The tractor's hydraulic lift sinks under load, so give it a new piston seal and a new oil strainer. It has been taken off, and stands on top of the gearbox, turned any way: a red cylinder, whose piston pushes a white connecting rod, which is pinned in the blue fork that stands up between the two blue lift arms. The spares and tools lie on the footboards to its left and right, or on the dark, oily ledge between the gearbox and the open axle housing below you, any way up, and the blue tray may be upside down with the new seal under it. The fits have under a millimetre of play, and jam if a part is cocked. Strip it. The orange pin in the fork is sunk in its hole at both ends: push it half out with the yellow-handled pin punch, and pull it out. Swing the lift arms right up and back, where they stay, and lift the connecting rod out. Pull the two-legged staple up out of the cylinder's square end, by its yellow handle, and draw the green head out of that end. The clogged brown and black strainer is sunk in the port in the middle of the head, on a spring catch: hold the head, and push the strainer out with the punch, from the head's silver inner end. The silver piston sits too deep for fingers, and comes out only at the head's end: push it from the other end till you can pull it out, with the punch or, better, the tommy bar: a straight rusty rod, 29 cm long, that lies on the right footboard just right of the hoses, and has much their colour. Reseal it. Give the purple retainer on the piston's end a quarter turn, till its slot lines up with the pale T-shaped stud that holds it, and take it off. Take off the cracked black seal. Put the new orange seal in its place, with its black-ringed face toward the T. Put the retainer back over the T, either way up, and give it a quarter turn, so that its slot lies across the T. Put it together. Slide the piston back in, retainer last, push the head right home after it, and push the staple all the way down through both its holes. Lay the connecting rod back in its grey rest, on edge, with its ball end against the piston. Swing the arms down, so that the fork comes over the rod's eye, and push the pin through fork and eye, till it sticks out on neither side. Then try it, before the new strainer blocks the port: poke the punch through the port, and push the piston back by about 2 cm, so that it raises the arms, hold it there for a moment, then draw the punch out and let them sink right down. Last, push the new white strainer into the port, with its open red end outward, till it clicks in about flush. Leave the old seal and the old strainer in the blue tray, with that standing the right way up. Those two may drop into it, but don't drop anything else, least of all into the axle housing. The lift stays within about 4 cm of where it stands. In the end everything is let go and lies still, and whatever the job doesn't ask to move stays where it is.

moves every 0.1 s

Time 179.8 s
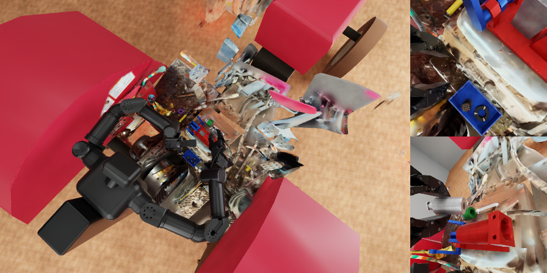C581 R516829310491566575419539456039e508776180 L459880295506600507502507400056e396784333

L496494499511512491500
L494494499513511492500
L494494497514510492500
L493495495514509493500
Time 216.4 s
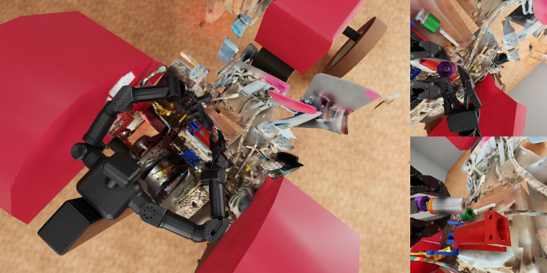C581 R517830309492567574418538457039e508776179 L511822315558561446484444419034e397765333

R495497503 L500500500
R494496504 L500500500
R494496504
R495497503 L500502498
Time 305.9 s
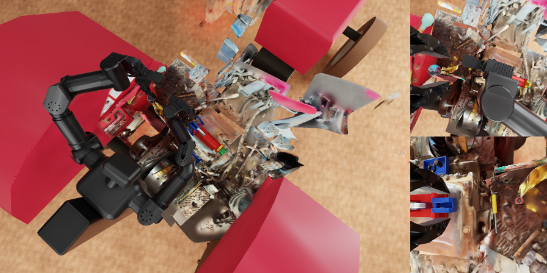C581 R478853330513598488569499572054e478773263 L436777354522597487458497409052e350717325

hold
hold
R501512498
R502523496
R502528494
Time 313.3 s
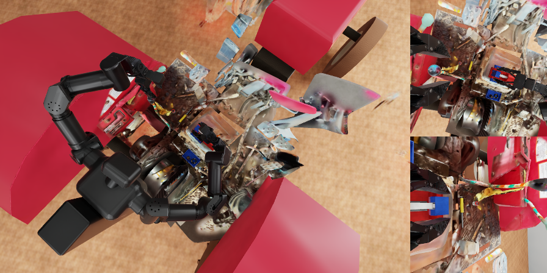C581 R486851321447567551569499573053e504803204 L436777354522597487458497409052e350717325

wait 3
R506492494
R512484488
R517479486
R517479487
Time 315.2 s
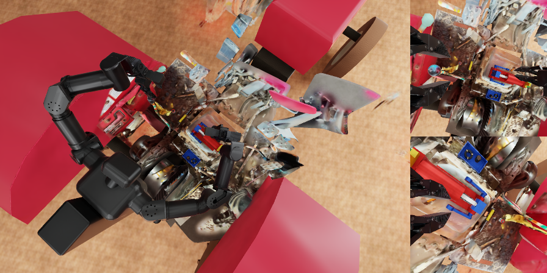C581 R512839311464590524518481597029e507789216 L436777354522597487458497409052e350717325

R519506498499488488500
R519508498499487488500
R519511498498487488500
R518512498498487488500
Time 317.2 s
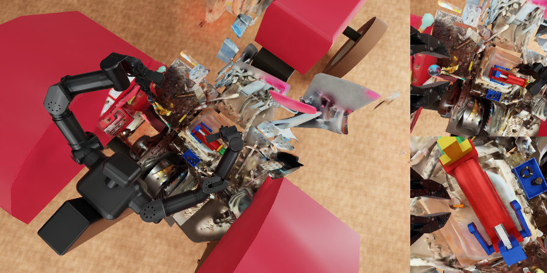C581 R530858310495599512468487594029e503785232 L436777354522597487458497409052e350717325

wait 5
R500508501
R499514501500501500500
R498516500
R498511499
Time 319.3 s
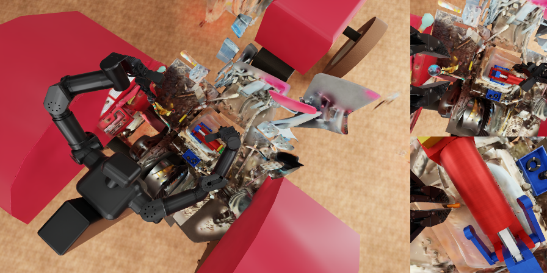C581 R529867311496599512470487595011e501788234 L436777354522597487458497409052e350717325

R500501498499500500490
R500501499500500500490
R500501498
R501502498
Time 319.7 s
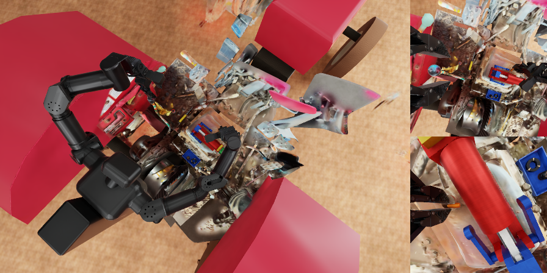C581 R529867311496599512470487594011e501788234 L436777354522597487458497409052e350717325

R501502498
hold
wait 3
R500487499
R500473499
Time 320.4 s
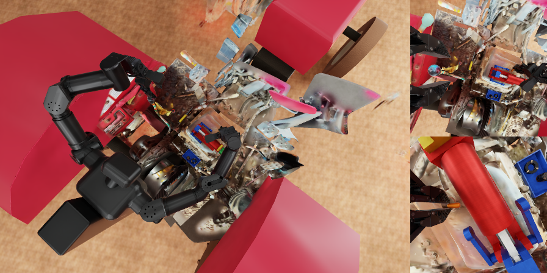C581 R529865310496599511470488595011e502788233 L436777354522597487458497409052e350717325

R498461504504506505490
R495457508508511510490
R494463504508513511490
R491470500508513512490
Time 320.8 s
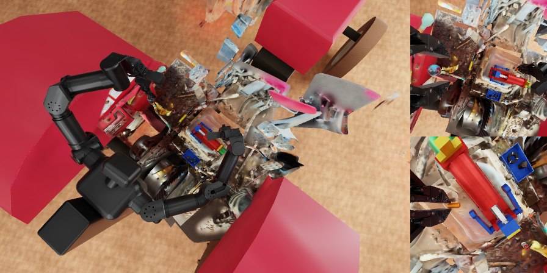C581 R526850312485597522488477596011e506786224 L436777354522597487458497409052e350717325

R488476497507512512490
R488478495507512512490
R486480495507512513490
R486482493506512513490
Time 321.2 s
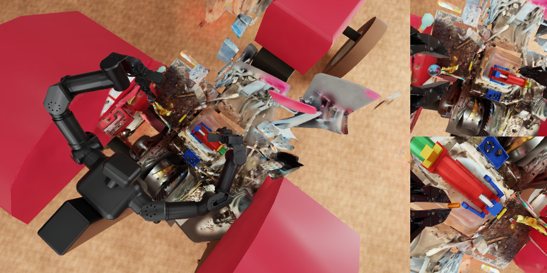C581 R521842311473590535511467594011e509787211 L436777354522597487458497409052e350717325

R484485492505512513490
R483486492506513513490
R483487491505513513490e499507466
R483488489504513513490e498506467
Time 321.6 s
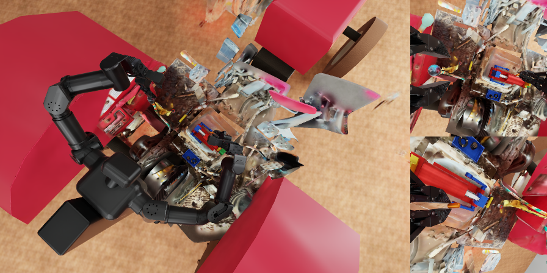C581 R515836308465581547535465587011e509789198 L436777354522597487458497409052e350717325

R482489490504513513490
R483491489503512513490
R482493490503512513490
R482494490502513513490
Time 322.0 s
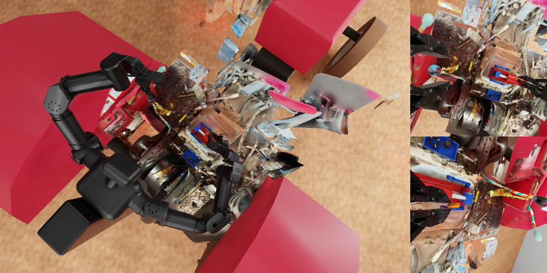C581 R508832305460571558558470576011e508789186 L436777354522597487458497409052e350717325

R481496489501513513490
R481496490501513512490
R482499490500513512490
R482499491500513513490
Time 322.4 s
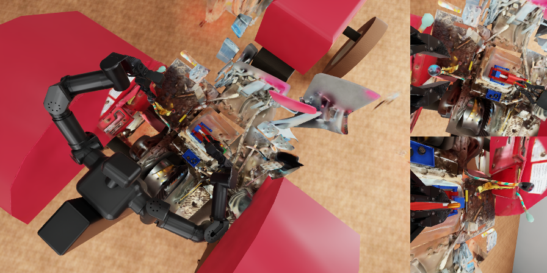C581 R500831302460562568577482562011e505786175 L436777354522597487458497409052e350717325

R482501492499514513490
R482503492498513512490
R482504493498513512490
R483504494497513512490
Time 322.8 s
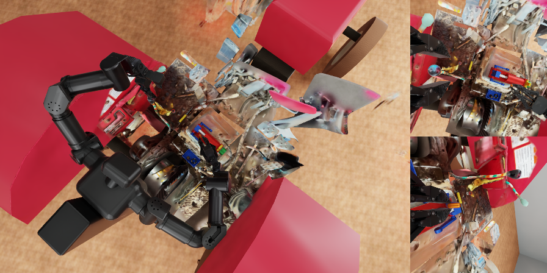C581 R495832300464557574589496546011e503783169 L436777354522597487458497409052e350717325

R484506495496513512490
R484506497496513512490
R485508498495513511490
R486509499494513511490
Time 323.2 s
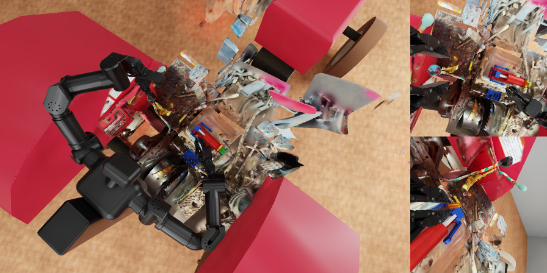C581 R488835299470556578596517524011e502782167 L436777354522597487458497409052e350717325

R486509500493512511490
R486509501492512511490
R486508503492512511490
R488508505492511511490e501517510
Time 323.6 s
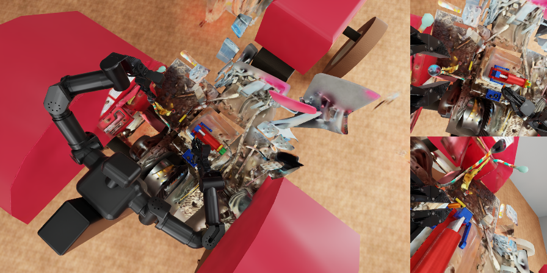C581 R484840299476561575594534502011e503785169 L436777354522597487458497409052e350717325

R489507506491510511490e502520514
R491508506490511511490
R493508506489510510490
R494507507489509510490
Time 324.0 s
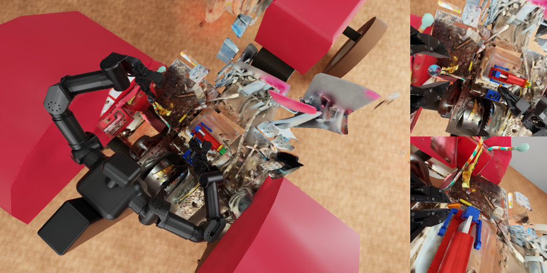C581 R481845301477570568586547481011e504792176 L436777354522597487458497409052e350717325

R495506508488509510490
R495506508487508510490
R496505509487507510490
R497505509486506510490
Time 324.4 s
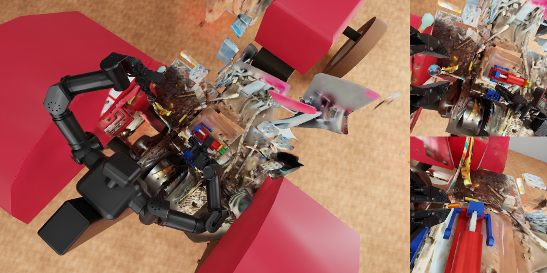C581 R479848303474579555575553460011e505797186 L436777354522597487458497409052e350717325

R498505508487505509490
R500503508489504507490
R500502506491503505490
R500501506493502504490
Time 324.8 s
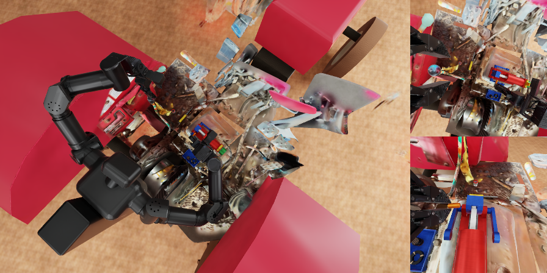C581 R479851305469584545568552448011e506798195 L436777354522597487458497409052e350717325

R500502505493502505490
R500502505492502505490
R500502505492501504490
R500500505496500503490
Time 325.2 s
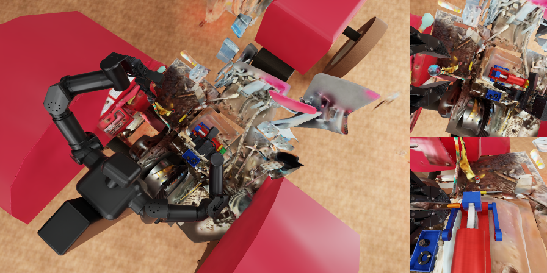C581 R479852306465587535563550440011e506799203 L436777354522597487458497409052e350717325

R500499503
R500498501
R498498501
R499498501
R499498501
R499498501
R498498501
R498498501
R499498501
R499498501
R499498501
R498498501
R498498501
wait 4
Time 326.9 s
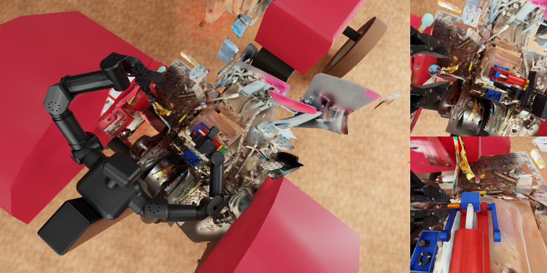C581 R479852307464587535563550440011e506799204 L436777354522597487458497409052e350717325

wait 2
R500500501500501499490
R500499502
R503500502
R505501503
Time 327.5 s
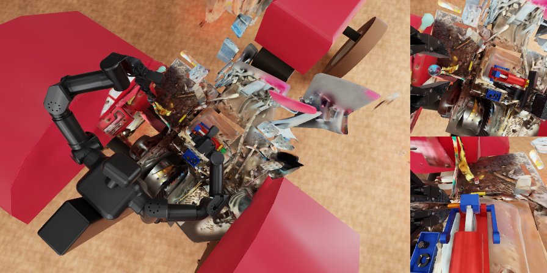C581 R479852308464587535562550440011e506799205 L436777354522597487458497409052e350717325

R506501504
R504501502
R504501502
R505501503
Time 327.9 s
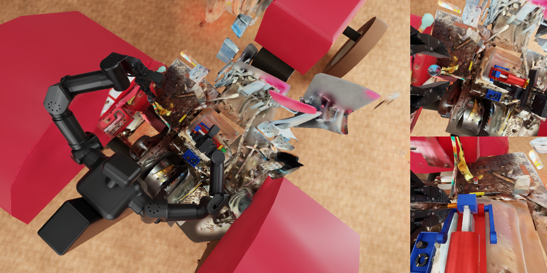C581 R480852309464587535562550440011e506798206 L436777354522597487458497409052e350717325

R507501505
R505500504
R500500500
R500500500
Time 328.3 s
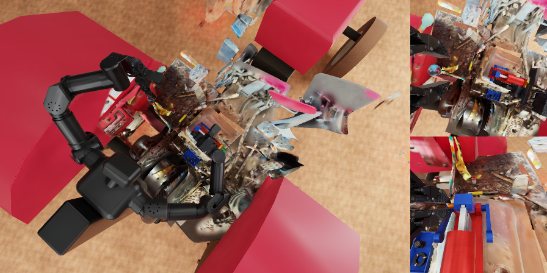C581 R481852310465587535562550440011e506798207 L436777354522597487458497409052e350717325

hold
hold
R502500502
R503500504
R504500504
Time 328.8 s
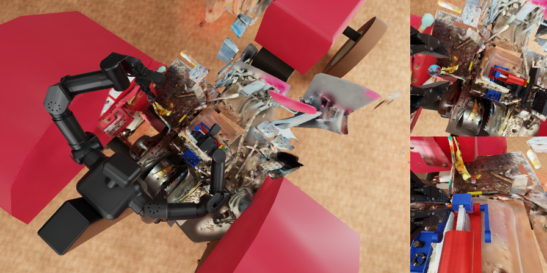C581 R482852311465587535562550440011e506798208 L436777354522597487458497409052e350717325

R503500503
R502500502
hold
hold
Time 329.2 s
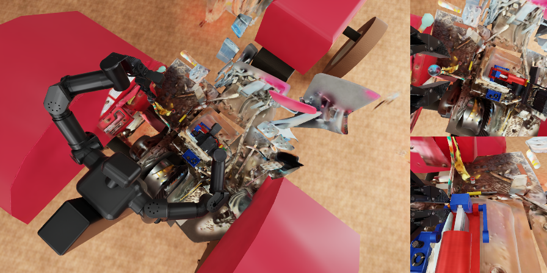C581 R483852311465587535562550440011e506798209 L436777354522597487458497409052e350717325

hold
R500500500500500500518
R500500500500500500518
R501500500500500500515
R501501500500500500506
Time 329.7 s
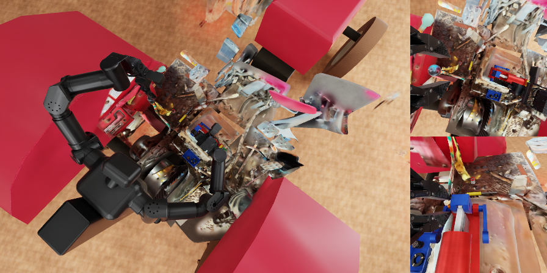C581 R482852311465587535562550440027e506798209 L436777354522597487458497409052e350717325

hold
hold
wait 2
R505491495
R508481491
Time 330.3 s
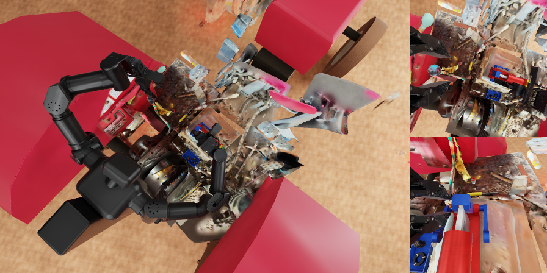C581 R483851311464587535562550440027e506798209 L436777354522597487458497409052e350717325

R512475490
R512474491
R494484498500498497507
R475494506500495494507
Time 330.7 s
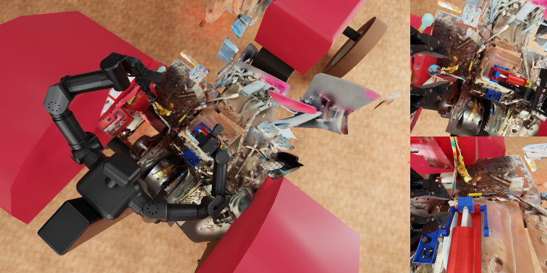C581 R484842308466588534564548440031e507794207 L436777354522597487458497409052e350717325

R462499509499493494505
R476500505499496497500
R481506509500498496500
R480514514499499493500
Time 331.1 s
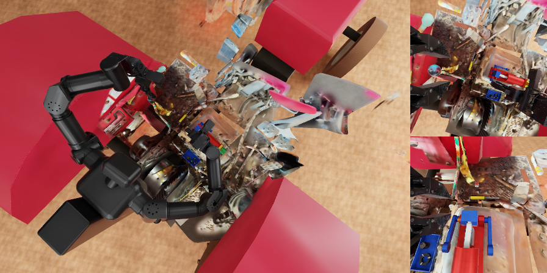C581 R474844312472590532570542443034e506795212 L436777354522597487458497409052e350717325

R468518516499497493500
R480512509499498496500
R484514510498500495500
R486520516498501492500e494501521
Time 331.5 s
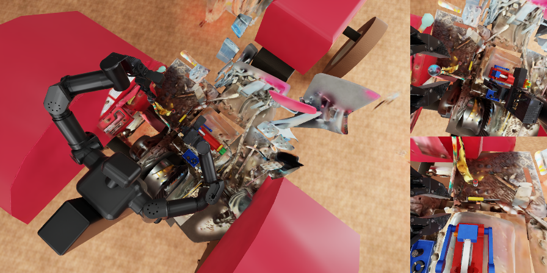C581 R467851318480593530574535443034e504798219 L436777354522597487458497409052e350717325

R477524519498499491500e491502527
R487514511499500494500
R488516511499501494500
R490523517498502490500
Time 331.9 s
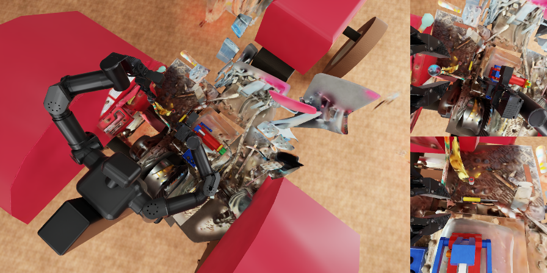C581 R462858325492595529577525441034e500799227 L436777354522597487458497409052e350717325

R481528518497500489500e484502531
R488518510498500494500e492496519
R492517511499501493500
R494523517500503490500
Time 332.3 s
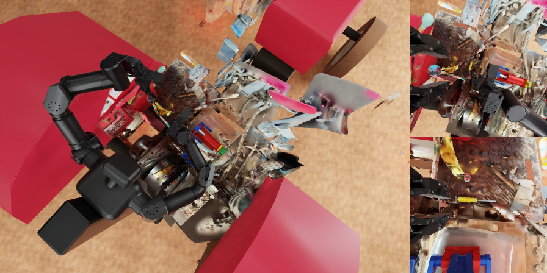C581 R458867331504596528578514439034e495800237 L436777354522597487458497409052e350717325

R485527516499501490500
R490520509499501493500
R494517507500502495500e491497514
R497517507500502495500e492496513
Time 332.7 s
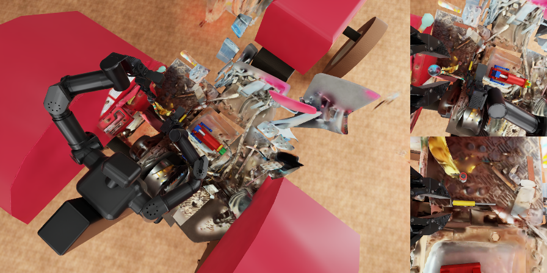C581 R454875336514595528578507438034e489802244 L436777354522597487458497409052e350717325

R497515507500501495500
R497511507501501496500
R496510504500501497500
R496509502500501498500
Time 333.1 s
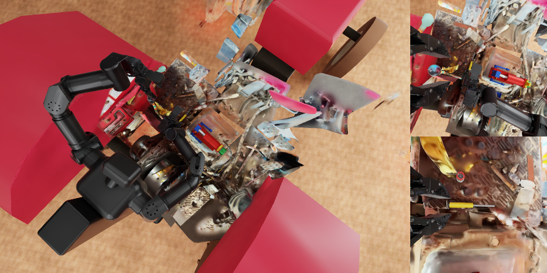C581 R453879339520594529577503437034e485803248 L436777354522597487458497409052e350717325

R498508502
R499507501500501498500e497494506
R498506502e497493507
R499504503500500498500
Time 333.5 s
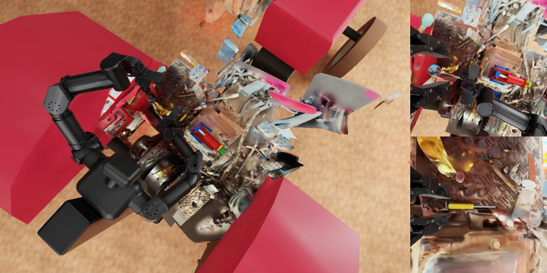C581 R452882340522593529577501436034e484802250 L436777354522597487458497409052e350717325

R500504503500501498500
R500503502
R499502500
R500502499
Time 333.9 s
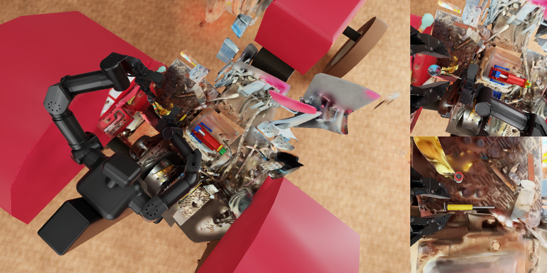C581 R452882340524593529577500436034e482802251 L436777354522597487458497409052e350717325

hold
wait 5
R503508502
R505516504
R503512501
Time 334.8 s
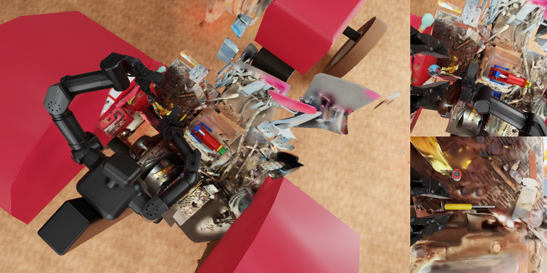C581 R453886341524593528576500435034e481803251 L436777354522597487458497409052e350717325

R502511501
R503511503500501500500
R504513502
R501507502
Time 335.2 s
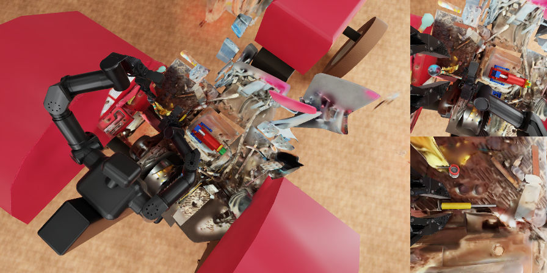C581 R455890342525593528575500434034e480804252 L436777354522597487458497409052e350717325

R501506501
R501506502
R501507501
R501506501
